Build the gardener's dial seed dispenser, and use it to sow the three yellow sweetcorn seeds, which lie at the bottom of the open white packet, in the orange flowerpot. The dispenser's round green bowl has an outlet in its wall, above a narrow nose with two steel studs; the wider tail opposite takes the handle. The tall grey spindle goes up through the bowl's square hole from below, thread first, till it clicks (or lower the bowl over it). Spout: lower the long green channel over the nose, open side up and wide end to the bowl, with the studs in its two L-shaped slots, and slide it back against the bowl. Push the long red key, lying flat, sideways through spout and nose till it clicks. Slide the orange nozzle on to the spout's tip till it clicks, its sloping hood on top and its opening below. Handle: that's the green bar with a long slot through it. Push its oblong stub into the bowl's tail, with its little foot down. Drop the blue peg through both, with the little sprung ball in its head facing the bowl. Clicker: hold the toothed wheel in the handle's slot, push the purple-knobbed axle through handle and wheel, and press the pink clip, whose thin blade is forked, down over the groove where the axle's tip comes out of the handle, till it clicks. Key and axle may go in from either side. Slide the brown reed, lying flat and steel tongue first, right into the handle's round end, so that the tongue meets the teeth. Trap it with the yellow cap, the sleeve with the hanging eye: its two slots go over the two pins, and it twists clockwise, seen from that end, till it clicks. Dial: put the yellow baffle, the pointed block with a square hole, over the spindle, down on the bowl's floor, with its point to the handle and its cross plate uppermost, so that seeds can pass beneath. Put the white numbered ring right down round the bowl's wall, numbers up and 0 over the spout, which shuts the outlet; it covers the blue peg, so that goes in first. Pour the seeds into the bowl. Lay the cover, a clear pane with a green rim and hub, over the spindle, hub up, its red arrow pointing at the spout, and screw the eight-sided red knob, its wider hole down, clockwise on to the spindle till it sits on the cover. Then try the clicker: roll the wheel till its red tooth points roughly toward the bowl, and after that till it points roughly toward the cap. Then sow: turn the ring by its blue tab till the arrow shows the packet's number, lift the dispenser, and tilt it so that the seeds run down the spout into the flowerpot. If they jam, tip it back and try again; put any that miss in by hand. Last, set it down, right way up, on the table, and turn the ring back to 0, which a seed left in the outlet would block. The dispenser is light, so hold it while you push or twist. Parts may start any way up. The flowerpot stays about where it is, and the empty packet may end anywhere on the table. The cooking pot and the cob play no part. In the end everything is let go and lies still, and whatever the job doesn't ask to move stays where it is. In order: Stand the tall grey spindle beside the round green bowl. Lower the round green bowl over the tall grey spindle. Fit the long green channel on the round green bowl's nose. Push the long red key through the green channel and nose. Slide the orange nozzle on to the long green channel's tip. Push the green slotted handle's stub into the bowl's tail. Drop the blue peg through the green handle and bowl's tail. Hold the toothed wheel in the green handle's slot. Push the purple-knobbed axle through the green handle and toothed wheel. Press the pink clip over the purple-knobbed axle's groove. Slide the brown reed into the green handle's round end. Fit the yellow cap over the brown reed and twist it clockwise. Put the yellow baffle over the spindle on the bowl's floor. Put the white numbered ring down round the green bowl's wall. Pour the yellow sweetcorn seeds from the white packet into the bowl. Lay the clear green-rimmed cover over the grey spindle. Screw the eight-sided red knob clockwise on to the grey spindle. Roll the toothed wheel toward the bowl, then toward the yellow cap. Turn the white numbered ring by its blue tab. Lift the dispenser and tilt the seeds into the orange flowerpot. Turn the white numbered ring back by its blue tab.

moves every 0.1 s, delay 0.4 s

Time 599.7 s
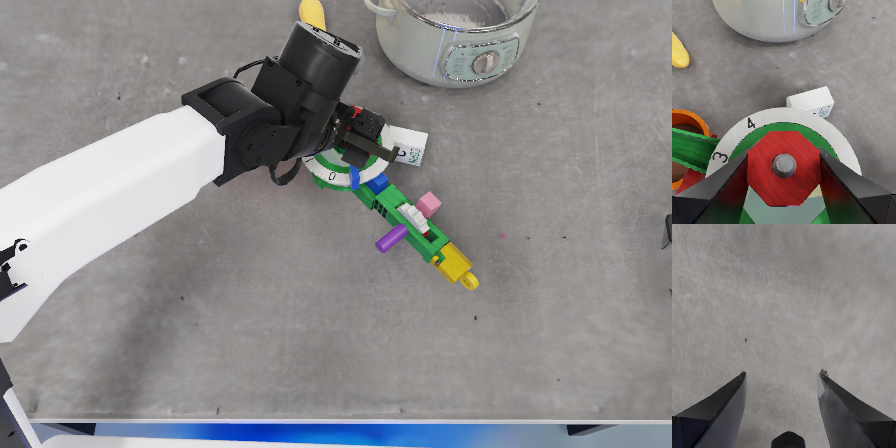C562 R596642312509591539513538408042 L512635356536572559586499450040

R504495503503501498500 L498493505488502488490
R504495503503501498500 L498491505488502487490
R504495503503501498500 L498490504487503487490
R504496503502501498500 L500492502488503489490
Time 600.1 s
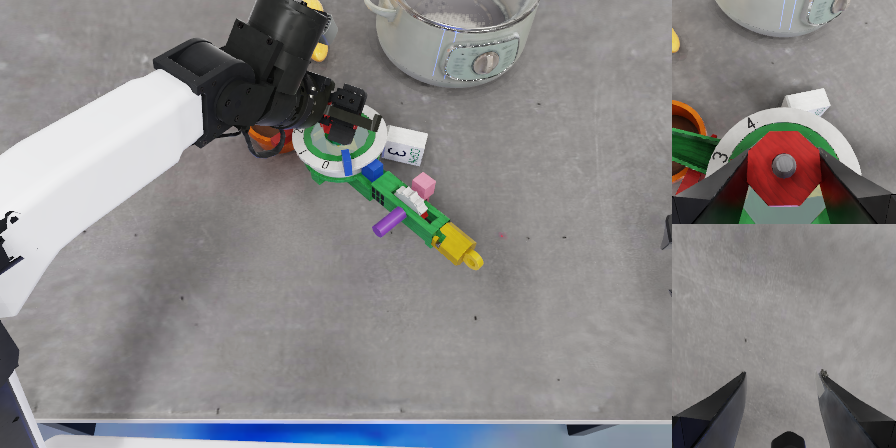C562 R596642312509592539512538408042 L509634360543575550586483452040

R504496503502501498500 L502494498490503491490
R504496503502500498500 L504496496491504492490
R504496503502500498500 L504496496491504492490
R504496503503501498500 L504495497493503492490
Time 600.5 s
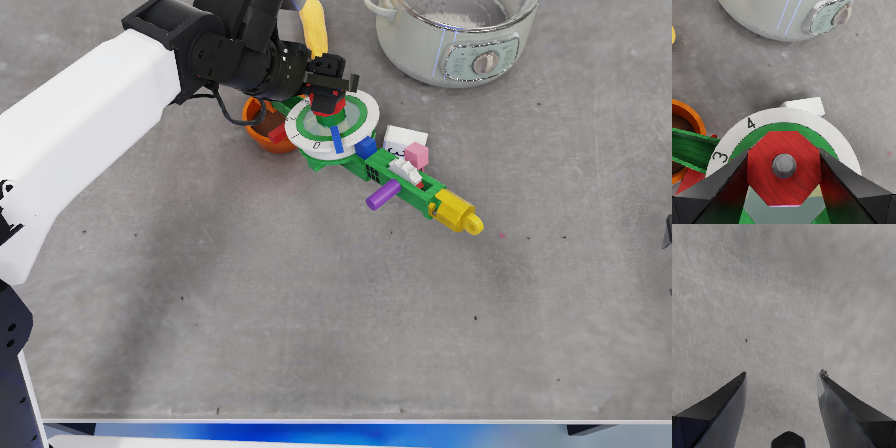C562 R596642312509591540512539409042 L505631365551575542584468456040

R503495503503501498500 L505497495494503493490
R503495504503501498500 L507497493495504494490
R503496504502500498500 L509498492495504495490
R504496504502500498500 L509498492496504495490
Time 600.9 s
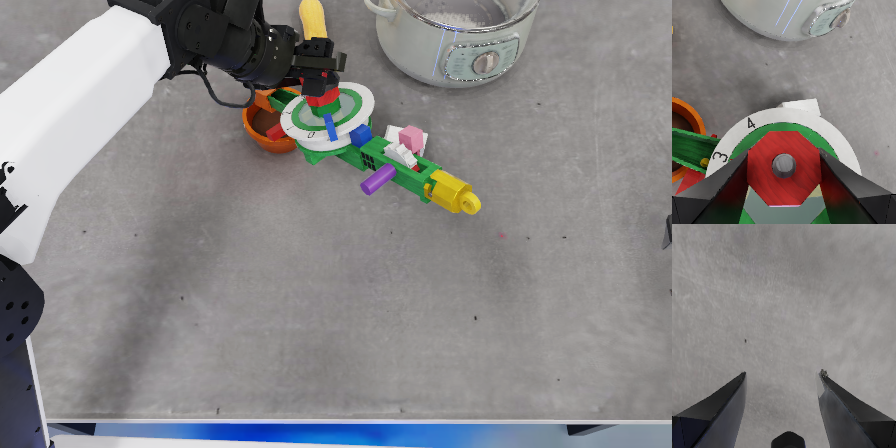C562 R596642312509591539512538408042 L504630367554575538582462458040

R504495504503500498500 L508498492496504495490
R504494504503501498500 L508498492496504495490
R503495504503501497500 L508498492496504495490
R503495504503501497500 L508498492496504495490
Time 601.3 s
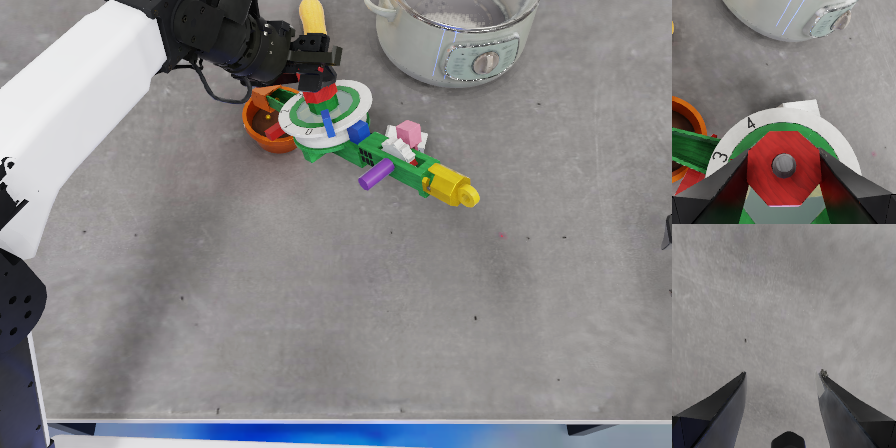C562 R596642312509592539512538408042 L503629367555575537582460459040

R504495503503501497500 L508498492496504495490
R505495503502501498500 L508498492497504495490
R505496503502501498500 L507498493497503496490
R505496503502501498500 L505498496498502497490
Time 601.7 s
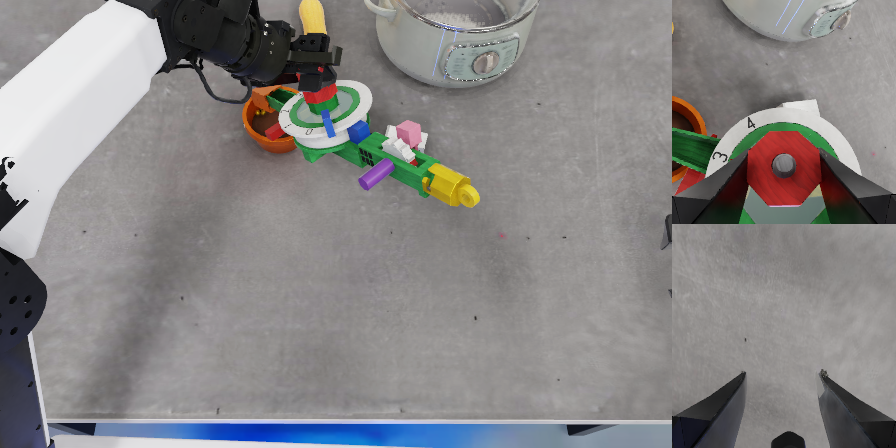C562 R596642312509591540513538409042 L503630367555575536582460459040

R504495503503500498500 L503499496
R504495503503500498500 L503499496
R504495504503500498500 L504499496
R504496504502501498500 L503499496
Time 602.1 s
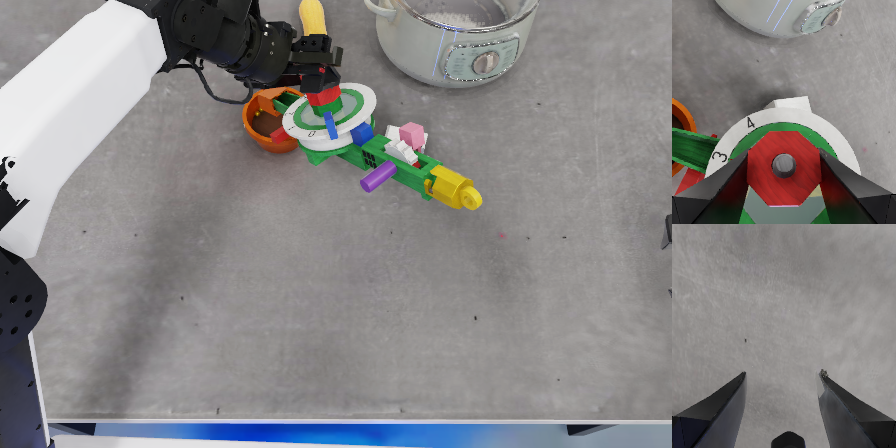C562 R596642312509592539512538408042 L504629366558574534580457458040

R503496503502501498500 L504499496
R503495503503501497500 L504499496
R504495503503500497500 L503499497
R505496503502501497500 L503499496
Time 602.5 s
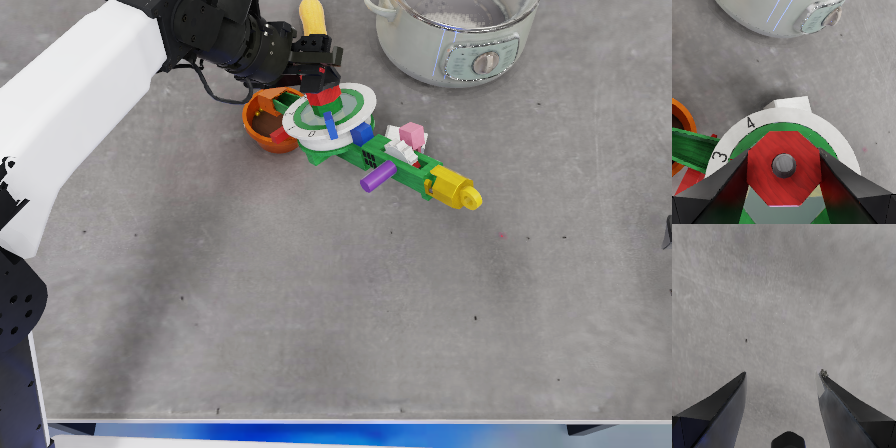C562 R596642312509591540512538409042 L504629366558574534580457458040

R505496504502501498500 L503499496
R505496503502501498500 L504499496
R504495503503501498500 L503499496
R504495503503500498500 L503499496
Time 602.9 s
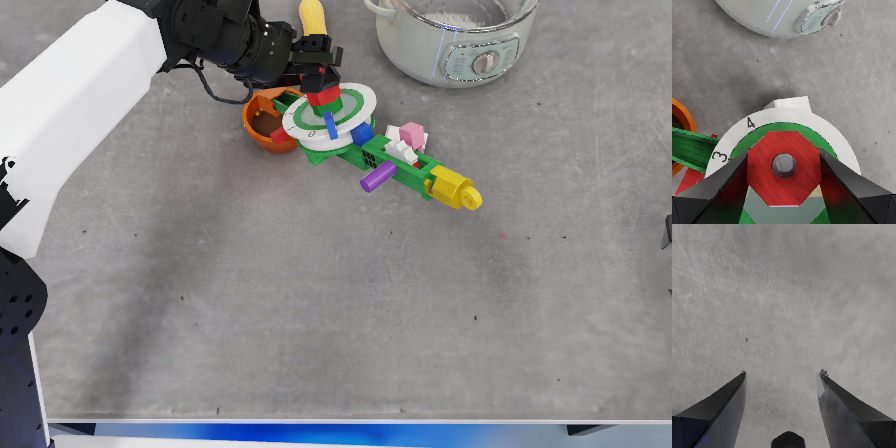C562 R596642312509591540513539409042 L504629366558574534580457458040

R504495504502500498500 L503499497
R504496504502500498500 L504499496
R503495503503501498500 L503499496
R503495503503501497500 L503499496
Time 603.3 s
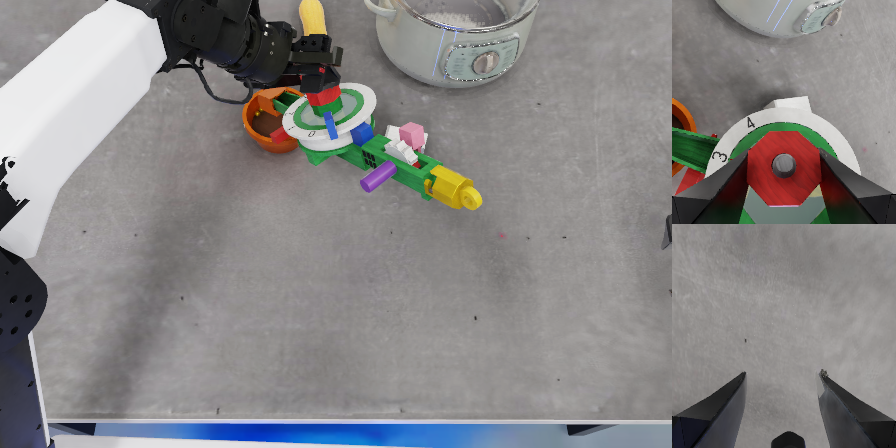C562 R596642312509591540512538409042 L504629366558574534580457458040

R503496503502500498500 L503499497
R504496503502501498500 L504499496
R505496503502501498500 L503499496
R504495503503501498500 L503499496
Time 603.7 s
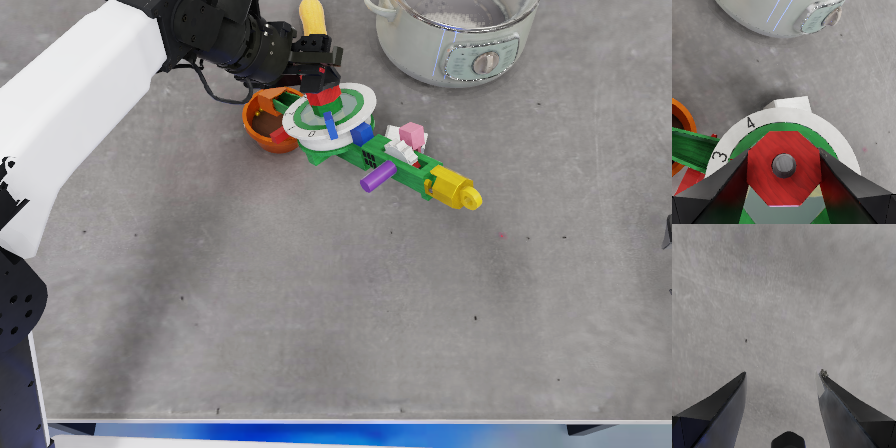C562 R596642312509591540512539409042 L504629366558574534580457458040

R504495503503501497500 L504499496
R504495503502501498500 L510506489505501503490
R504496504502500498500 L517514482511502508490
R504496503502500498500 L521514479515501513490
R504495503503501498500 L519509483517501513490
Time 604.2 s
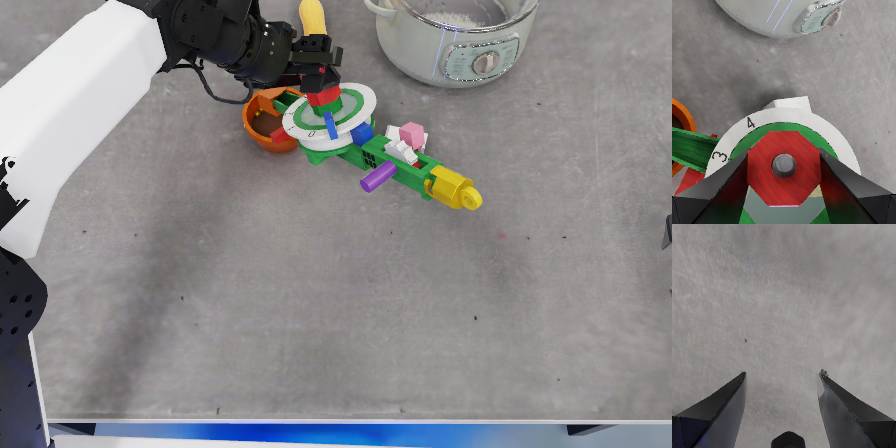C562 R596642312509591540512539409042 L504629366558574534580457458040

R504495503503501498500 L512503490519499513490
R504496503503501498500 L509500494520498514490
R504496504502501498500 L507500495521498514490
R504496504502500498500 L507501495521498514490
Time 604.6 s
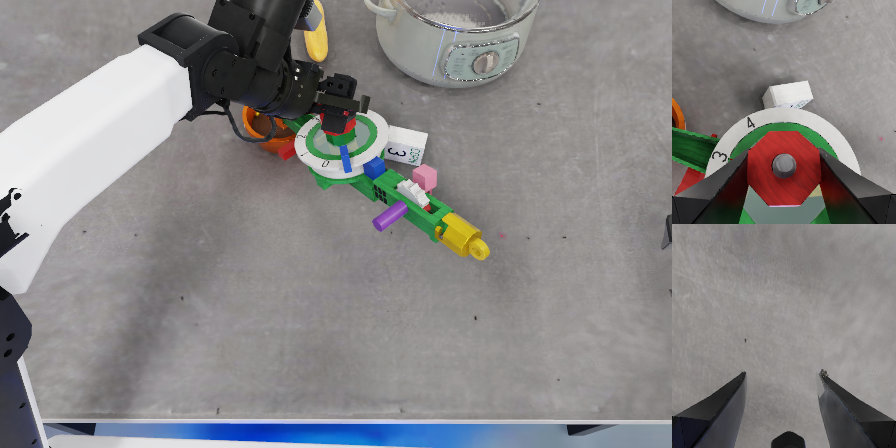C562 R596642312509592539512538408042 L510635358550576541583472452040

R504495504503500497500 L500499494515492511490
R503494503503501497500 L495496493510484507490
R504495504503501498500 L489493491506478503490
R504496503502501498500 L485494489505475501490
